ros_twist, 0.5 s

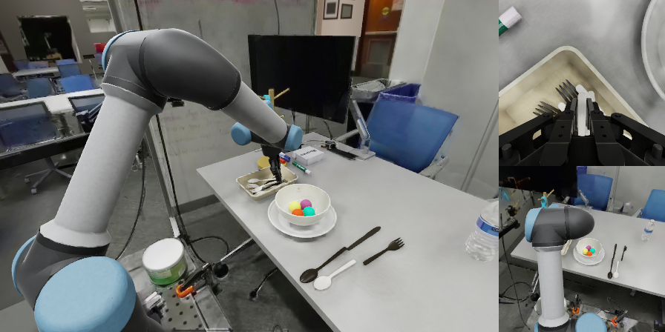R 626 340 47, 15 -15 -98, -67 -74 1, 10. Camera 94 -324 575, 45 75 -49, 84 -54 -5

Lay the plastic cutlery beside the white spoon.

twist: {linear: {x: -0.052, y: -0.071, z: 0.097}, angular: {x: 0.09, y: 0.23, z: 1.00}}
gripper: {position: 0.000}
